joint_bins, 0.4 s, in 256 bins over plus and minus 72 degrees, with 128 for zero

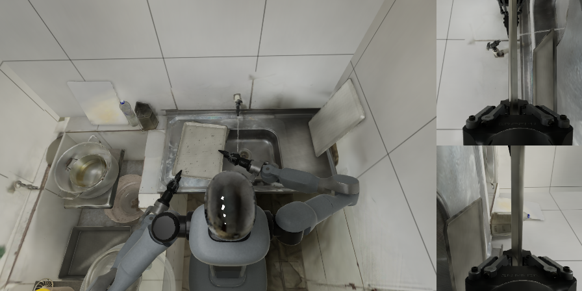R joints -9 34 -69 111 -33 -1 24, 444 35 117, 47 89 -1, 1 0 100, 13. L joints 141 -50 -49 -130 59 -6 -30, 325 240 118, 91 -42 0, -1 0 -100, 13. Camera -172 15 1266, 50 2 -87, 0 -100 -2

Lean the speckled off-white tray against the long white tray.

128 128 128 128 128 128 128 0 128 128 128 128 129 128 128 125
